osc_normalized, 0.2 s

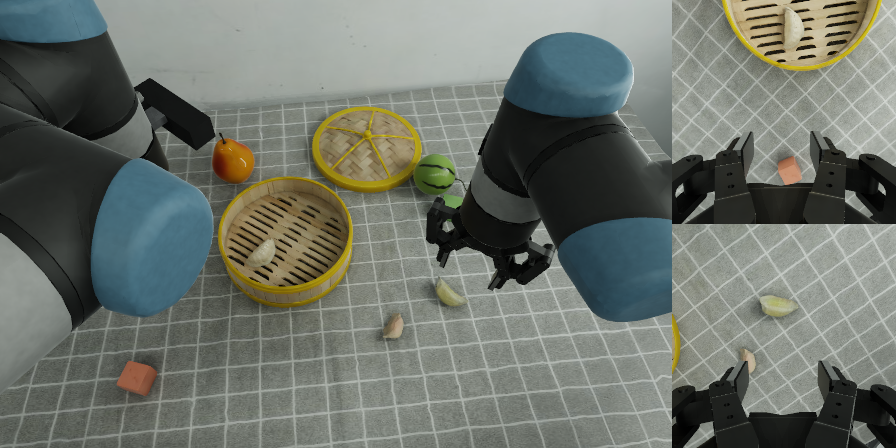R 320 -155 179, 0 -1 -100, -60 -80 1, 55. L 391 209 219, 0 1 -100, -72 -69 0, 45. Camera 84 43 669, 55 -7 -83, -13 -99 0

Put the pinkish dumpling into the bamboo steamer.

[-0.011, 0.214, -0.238, 0.011, -0.006, 0.024, -0.29, -0.149, 0.211, 0.109, 0.000, 0.000, 0.000, -0.06]
